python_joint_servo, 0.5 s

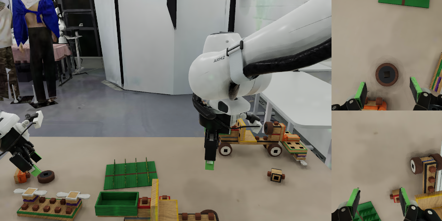R joints 21 1 6 -120 2 121 130, 481 -153 135, -1 0 -100, -98 21 1, 66. L joints 12 7 -7 -128 -41 137 104, 575 381 53, 19 -46 -87, -92 -39 0, 76. Camera -138 -20 528, 93 -1 -36, -1 -100 0
right.servo_j([0.365, 0.015, 0.109, -2.101, 0.043, 2.111, 2.270])
right.gripper.move(0.066)
left.servo_j([0.210, 0.117, -0.115, -2.241, -0.722, 2.399, 1.817])
left.gripper.move(0.076)

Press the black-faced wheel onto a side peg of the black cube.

right.servo_j([0.230, 0.085, -0.020, -2.137, 0.050, 2.214, 2.083])
right.gripper.move(0.067)
